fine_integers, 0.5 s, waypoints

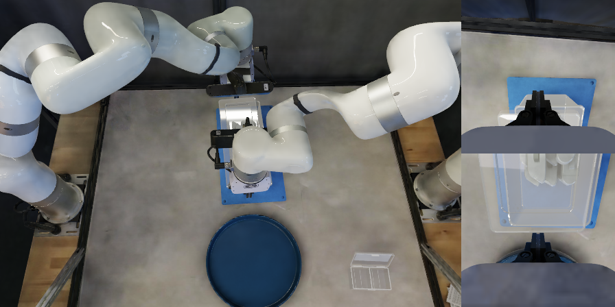R -14 9 93, 1 -1 -100, 6 -100 1, 0. L 306 30 94, 0 0 -100, 6 -100 0, 0. Camera -323 60 978, 43 -1 -90, -3 -100 -1
-1431,917,9267,31330,915,170,0,30568,2974,9371,-31395,-899,49,0

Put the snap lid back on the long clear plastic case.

-1186,274,9276,31364,691,223,0,30407,2194,9322,-31400,-829,77,0
